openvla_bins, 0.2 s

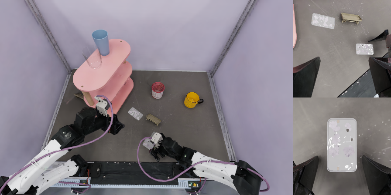R 50 304 934, -67 -3 74, 55 -70 46, 80. L -157 124 796, 62 -23 75, 78 28 -56, 88. Camera 973, 2 -53 -85

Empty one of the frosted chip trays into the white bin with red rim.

127 128 129 128 129 128 229 128 128 128 128 128 128 253
